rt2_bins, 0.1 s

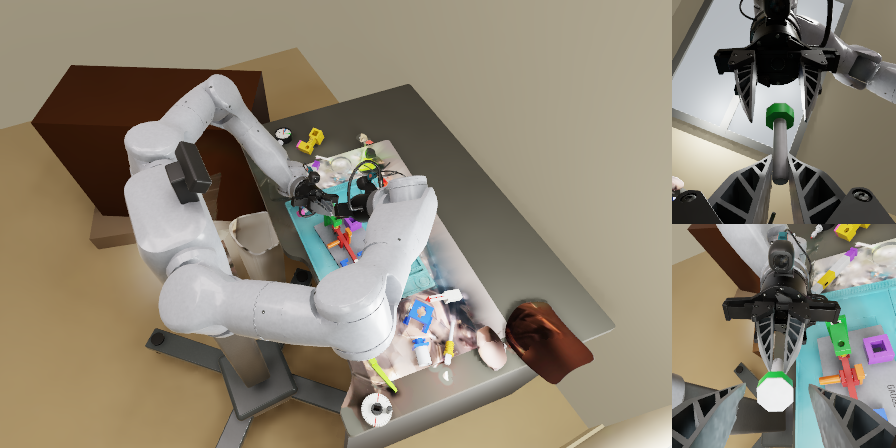R 359 -23 278, -28 62 -73, 93 -2 -38, 41. L 342 7 236, 10 -94 34, -93 3 38, 9. Camera 68 -577 1118, 26 51 -82, 89 -45 0

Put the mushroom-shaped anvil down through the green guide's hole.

0 128 128 128 127 127 129 238 128 128 128 128 128 128 255
